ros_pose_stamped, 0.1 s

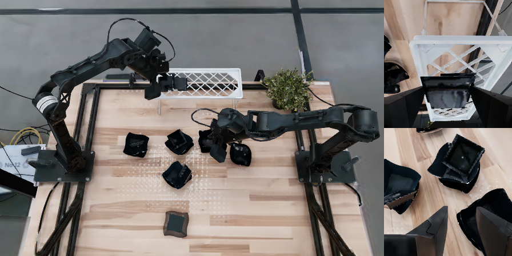R 65 -54 128, 9 65 -75, 93 -32 -17, 26. L 269 112 192, 8 -51 -85, 100 5 6, 60. Camera -303 10 1049, 41 0 -91, 0 -100 0
right_pose: {position: {x: 0.0646, y: -0.0536, z: 0.1281}, orientation: {x: -0.779, y: -0.518, z: -0.235, w: 0.264}}
right_gripper: {position: 0.0260}
left_pose: {position: {x: 0.2689, y: 0.1117, z: 0.1917}, orientation: {x: 0.669, y: 0.692, z: -0.164, w: 0.215}}
left_gripper: {position: 0.0604}

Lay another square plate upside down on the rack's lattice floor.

right_pose: {position: {x: 0.0611, y: -0.0699, z: 0.1151}, orientation: {x: -0.714, y: -0.644, z: -0.225, w: 0.158}}
right_gripper: {position: 0.0257}
left_pose: {position: {x: 0.2861, y: 0.1280, z: 0.1832}, orientation: {x: 0.681, y: 0.697, z: -0.151, w: 0.164}}
left_gripper: {position: 0.0481}
